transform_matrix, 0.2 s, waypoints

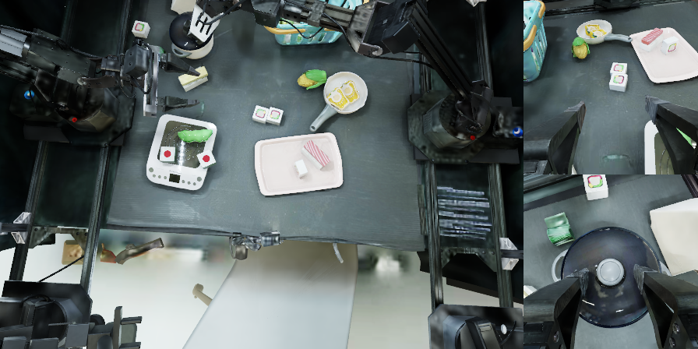R 224 219 86, 21 66 -72, 95 -31 -1, 44. L 18 176 144, 6 -95 -32, -100 -5 -6, 60. Camera -310 8 794, 20 1 -98, 5 -100 0
right matrix: 0.229 0.950 0.211 0.224 0.686 -0.311 0.658 0.219 0.691 -0.006 -0.723 0.086; gripper: 0.044
left matrix: -0.037 -0.997 0.062 0.018 -0.319 -0.047 -0.947 0.176 0.947 -0.055 -0.316 0.144; gripper: 0.060

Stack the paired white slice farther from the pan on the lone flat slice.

right matrix: 0.252 0.942 0.223 0.218 0.692 -0.337 0.638 0.181 0.676 -0.007 -0.737 0.140; gripper: 0.060
left matrix: -0.038 -0.997 0.062 0.018 -0.318 -0.047 -0.947 0.176 0.947 -0.056 -0.315 0.145
